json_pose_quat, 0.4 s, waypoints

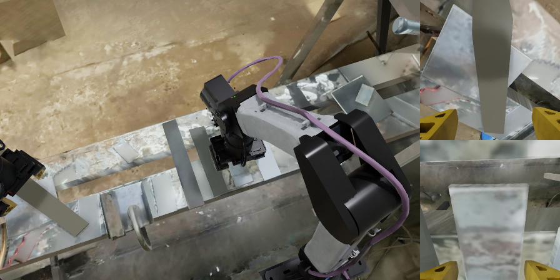R 279 -172 13, -2 0 -100, -5 -100 0, 52. L 351 259 89, -1 0 -100, 58 -81 0, 60. Camera 39 -17 804, 36 -14 -92, -36 -93 0
{"right": {"position": [0.279, -0.172, 0.013], "rotation": [0.002, -1.000, 0.023, 0.010], "gripper": 0.052}, "left": {"position": [0.351, 0.259, 0.089], "rotation": [0.001, 0.952, 0.306, -0.004], "gripper": 0.060}}

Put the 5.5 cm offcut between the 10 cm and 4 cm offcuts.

{"right": {"position": [0.281, -0.184, 0.066], "rotation": [0.003, -1.000, 0.024, 0.013], "gripper": 0.045}, "left": {"position": [0.351, 0.258, 0.089], "rotation": [0.000, 0.953, 0.304, -0.004]}}
